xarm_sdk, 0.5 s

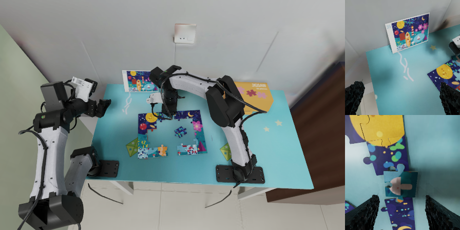R 284 1 40, 1 1 -100, 100 -3 1, 58. L 231 282 198, 76 -33 -57, -39 -92 1, 94. Camera -195 -25 826, 50 1 -87, 4 -100 1
right.set_servo_cartesian([284.3, 0.7, 39.6, 179.5, -0.7, 88.2])
right.set_gripper_position(528)
left.set_servo_cartesian([231.1, 281.8, 198.0, 179.1, -55.5, -22.3])
left.set_gripper_position(850)

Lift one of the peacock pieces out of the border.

right.set_servo_cartesian([283.9, 4.8, 22.8, 179.4, -0.8, 87.0])
right.set_gripper_position(536)
left.set_servo_cartesian([231.1, 281.8, 197.8, 179.1, -55.4, -22.3])
